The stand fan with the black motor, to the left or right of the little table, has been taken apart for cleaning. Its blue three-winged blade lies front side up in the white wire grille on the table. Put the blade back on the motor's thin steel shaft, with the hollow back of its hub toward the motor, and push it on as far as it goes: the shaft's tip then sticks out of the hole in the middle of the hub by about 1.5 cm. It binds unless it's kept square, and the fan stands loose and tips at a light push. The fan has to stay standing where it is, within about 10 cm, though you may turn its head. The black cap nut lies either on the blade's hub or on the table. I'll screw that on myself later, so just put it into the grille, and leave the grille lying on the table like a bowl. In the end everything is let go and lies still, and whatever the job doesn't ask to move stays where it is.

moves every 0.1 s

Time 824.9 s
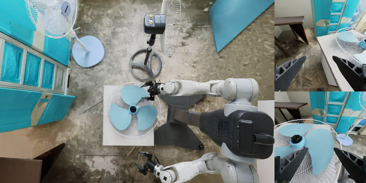C585 R505783271420560491490500599083e634744276 L496780147422558526533501594083e622744152

L499500514500503499500
L497500529499506499500
L495499548499510498500
L495499559499513497500
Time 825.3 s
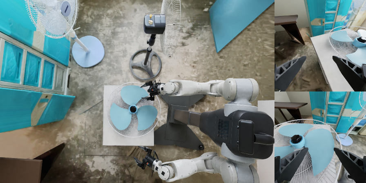C585 R505783271420560491490500599083e634744276 L495780161427560533542501591083e619745153

L495497564498514497500
L495496562498512497500
L495496563498512497500
L496496564498512497500
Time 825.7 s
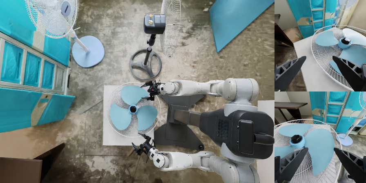C585 R505783271420560491490500599083e634744276 L493779187437565543558502581083e611745155

L496499564497511496500
L495500564497511496500
L495502563497512496500
L495504562497512496500
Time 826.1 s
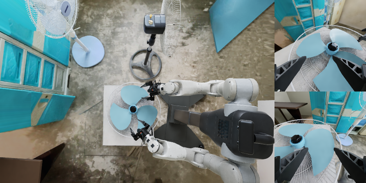C585 R505783271420560491490500599083e634744276 L491779213449570550571502571083e600744161

L494506562497511496500e467492528
L494507563497511495500e466489532
L496506549497509496500
L497505532498507497500
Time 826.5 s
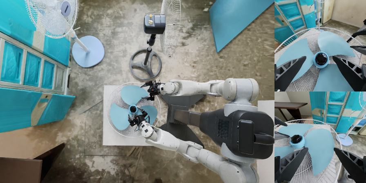C585 R505783271420560491490500599083e634744276 L489781235460574554580500560083e588740171

L499505514499503498500
L499502505
hold
hold
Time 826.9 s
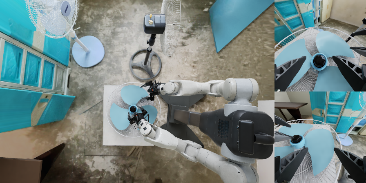C585 R505783271420560491490500599083e634744276 L488782238462575554581499559083e586739173

hold
hold
L499510501500500501484
L499520501501500502484
L501525500501500501490
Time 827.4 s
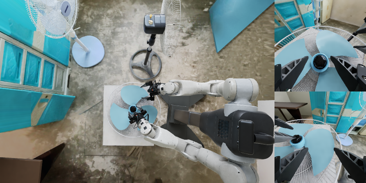C585 R505783271420560491490500599083e634744276 L488786238460573555581501558068e587740173

L502524499
L501518500
L501514500
L501507500500500499462
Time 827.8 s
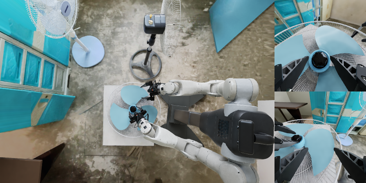C585 R505783271420560491490500599083e634744276 L488793238460574555581501558061e587740174

L501502500500500499462
L500499500501500500475
L500500500501500500482
L501500500500500500482
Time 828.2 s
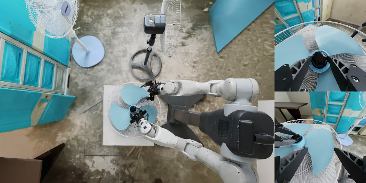C585 R505783271420560491490500599083e634744276 L488793238460573555581501558047e587740174

L501500500500500499482
L501490500
L500480500
R496498492500495499500 L504479488
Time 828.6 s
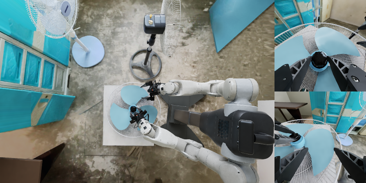C585 R504783271421560490488501599083e633744277 L489788237461574555581500558047e588740172

R491496484501491499500 L509484476
R486493476502485499500 L516486460
R484493470502480497500 L520480452501499501490e528509470
R483493473503479497500 L523482446e532508468
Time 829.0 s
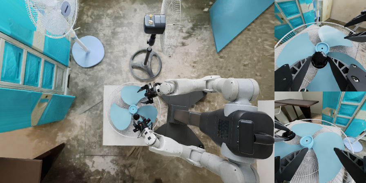C585 R499781260427563474466500594083e624743285 L496782221461573555581500558047e596743161

R484493475504480498500 L525484447
R487497479504480497500 L526489446
R489499481504480497500 L526492447500500502490
R489501484504480497500 L528497447
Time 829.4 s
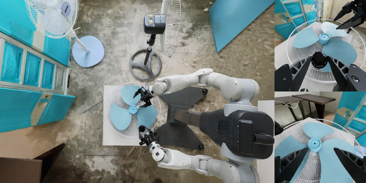C585 R495780251440567456440498580083e610738294 L507779198459573555581500559047e609743147

R490503483504480497500 L528499447
R489505485504480498500 L528498446
R489507484504480497500 L528495446499500499490
R488509483504480497500 L521494458
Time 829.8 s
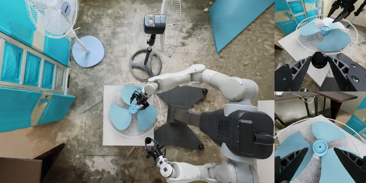C585 R492782243458572444419498558083e595732298 L518778177460573555581500559047e622739137

R487508480503480497500 L514494471
R489507483502485497500 L507496487
R491504489502490499500 L502498496
R496503495502495499500
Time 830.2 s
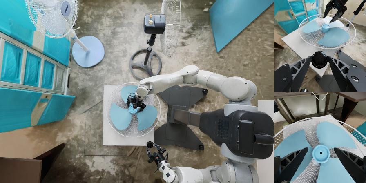C585 R488784237471574439409498541083e582727294 L521777172460574555581500559047e625738134

R498501498
hold
hold
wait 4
R501511502500499500500
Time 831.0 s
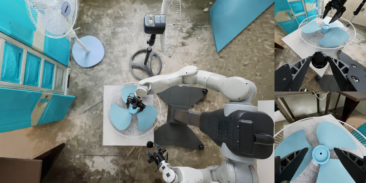C585 R488785237472575440408499540083e581726293 L521776172460573555581500559047e625738134

R501522504500498499500
R501527504
R500525502
R500518501
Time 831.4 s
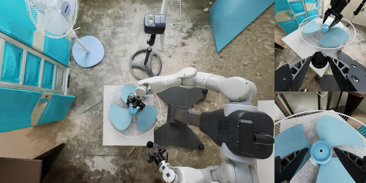C585 R488795238474575439408500539083e580727291 L521776172460573555581500559047e625738134

R500513501
R499505500500500500473
R500502500500500500473
R501502501500500500483
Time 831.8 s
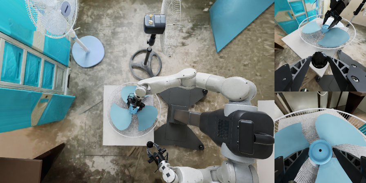C585 R488796238474575439408500539074e579727290 L521776172460573555581500559047e625738134

R501502501500500500483
R501502501500500500483
R501494501
R501485501
R499472500
R497462499
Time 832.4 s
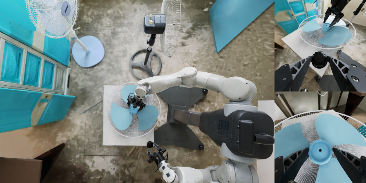C585 R489791238475576440408501539074e580726292 L521776172460573555581500559047e625738134

R497465499
R497472499
R498484499
R497491499
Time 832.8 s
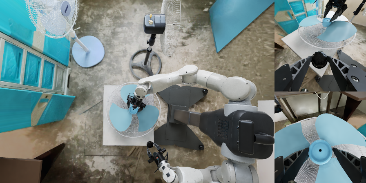C585 R489783238475575439408500539074e581725295 L521776172460573555581500559047e625738134

R498496500
R498496500
R498496500
R498496500
R498496500
R499498500
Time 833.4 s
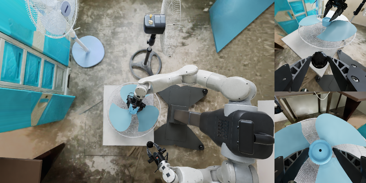C585 R488782238474575439408500539074e581725295 L521776172460573555581500559047e625738134

hold
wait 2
R499487506496503500490
R499474512492507501490
R507465519489512500490
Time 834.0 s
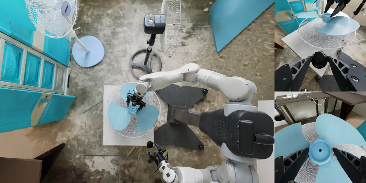C585 R488774241469570435411503545074e585726298 L521776172460573555581500559047e625738134

R518462520487514499490
R528466519487515498490
R535472517487516497490
R543481515487516496490 L494502513
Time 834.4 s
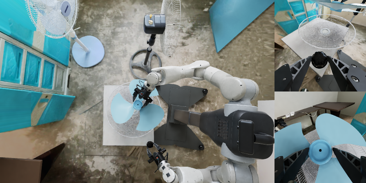C585 R497762247458560432422515561074e600731304 L521776172460573555581500559047e625738134

R547486515487516495490 L487504527500501500490
R551492516487516495490 L479507545500502501490
R553494515487516495490 L473510554
R556499516487516495490 L471512560501502500490
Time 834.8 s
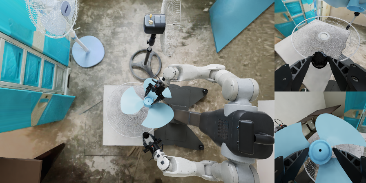C585 R519756255444549433441534573074e632736299 L511779192461573556582501557047e614742143

R556502517487517496490 L470514558
R557506519487517495490e578483469 L470516556500502499490
R558507520487517495490e575474468 L470518556499503499490
R559510521487517496490 L470519555
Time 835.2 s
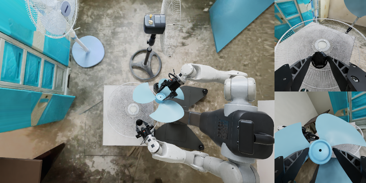C585 R538757261433540438459549577074e658731288 L500784212462573557584501554047e601744155

R559512521487517496490 L472520557499502498490
R559515523487517496490 L475523553499503498490
R558515524487517496490 L478525548
R558518525487518496490 L488530529
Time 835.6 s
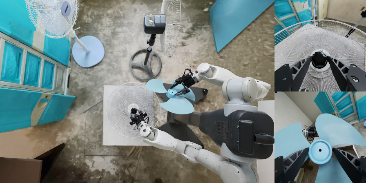C585 R563761271419530450481567572074e680715269 L489794236465574558586501552047e586740171

R557519526487518497490 L496531514499501499490
R557520528487518497490 L499528501
R556520529487518497490 L500520501
R554520531487518498490 L500511500501500500517
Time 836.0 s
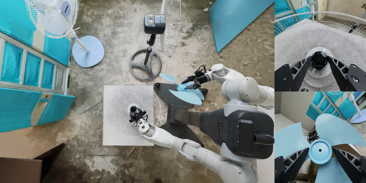C585 R585767283409524467499580560074e685706257 L488803238466574557586501551048e583738175

R552520532487518498490 L500504501501500499517
R550520533488518498490 L500501500500500500513
R548520534488518499490
R545519536488519500490 L500496500
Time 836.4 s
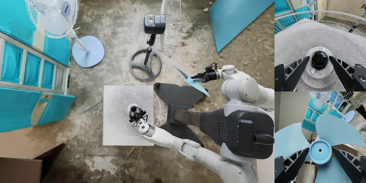C585 R604774297403520487512589544074e685705255 L488803238466574558586500551061e583738174

R542518538488519500490 L500492501
R538515540489519500490 L502477497501500501500
R534514543489518501490 L504465493503500501500
R526510547490518502490 L506455485506500504500
